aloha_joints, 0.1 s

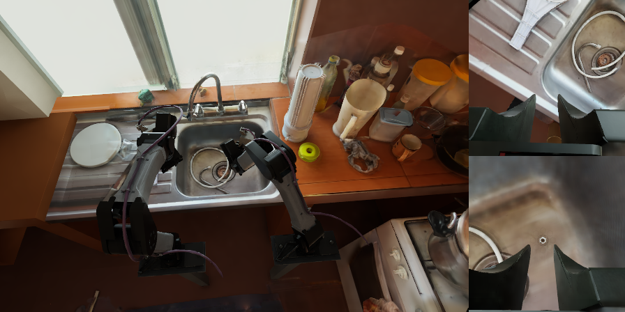R joints 32 135 66 16 41 40, 439 -65 80, 74 -31 -60, -38 -92 1, 32. L joints -6 80 64 -53 -18 -37, 290 228 303, 37 27 -89, 57 -82 -1, 30. Camera -162 12 1085, 52 -2 -86, -8 -100 -2
[-0.109, 1.399, 1.123, -0.928, -0.310, -0.654, 0.35, 0.564, 2.354, 1.146, 0.285, 0.719, 0.701, 0.36]

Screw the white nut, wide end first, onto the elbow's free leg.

[-0.109, 1.399, 1.123, -0.928, -0.310, -0.654, 0.36, 0.553, 2.398, 1.150, 0.317, 0.724, 0.711, 0.35]
